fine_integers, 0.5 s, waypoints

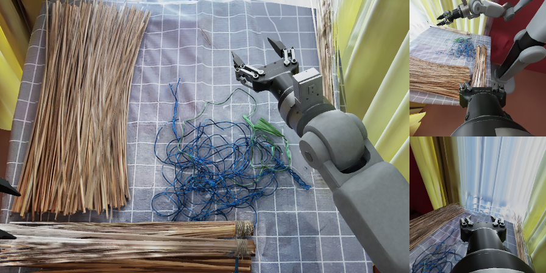R 709 -16 159, 86 39 -33, 42 -91 3, 76. L 350 374 180, -4 -58 -81, -98 -13 14, 76. Camera 98 59 995, 44 1 -90, 3 -100 0
70939,-1631,15899,-23274,-5417,-16670,7574,35042,37374,18028,19912,-16630,4951,7580

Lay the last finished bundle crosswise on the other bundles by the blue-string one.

73101,-20428,6939,-26955,236,-16286,7630,35045,37367,18039,19929,-16633,4965,7624
